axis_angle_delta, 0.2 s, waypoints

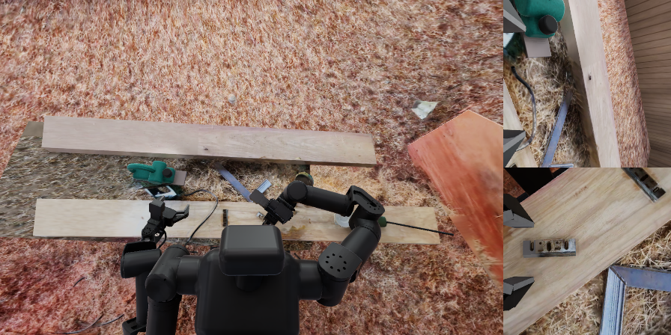R 215 -86 109, -3 11 -99, 81 -58 -9, 62. L 266 318 203, 80 -24 -55, -29 -96 -2, 107. Camera 64 -3 1202, 34 1 -94, 4 -100 0

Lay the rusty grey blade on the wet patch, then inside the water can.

right position: -0.3 0.4 -0.4; rotation: -0.88 -0.25 0.40 2.5; gripper: 6.1
